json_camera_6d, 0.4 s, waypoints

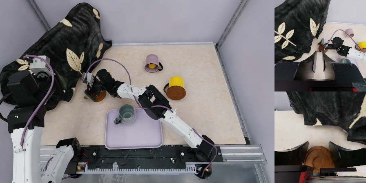R -306 0 959, -95 10 29, 6 -87 48, 79. L -320 -50 676, 6 -63 78, 99 -4 -11, 20. Camera 855, -2 -49 -87
{"right": {"position": [-0.306, 0.000, 0.959], "rotation": [-0.304, -0.479, -0.824, 0.062, -0.873, 0.485], "gripper": 0.079}, "left": {"position": [-0.320, -0.050, 0.676], "rotation": [-0.099, -0.777, -0.621, 0.993, -0.039, -0.109], "gripper": 0.020}}

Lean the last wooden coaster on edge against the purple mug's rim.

{"right": {"position": [-0.306, 0.004, 0.966], "rotation": [-0.303, -0.478, -0.824, 0.062, -0.873, 0.484], "gripper": 0.080}, "left": {"position": [-0.320, -0.051, 0.675], "rotation": [-0.102, -0.783, -0.614, 0.993, -0.043, -0.110], "gripper": 0.020}}
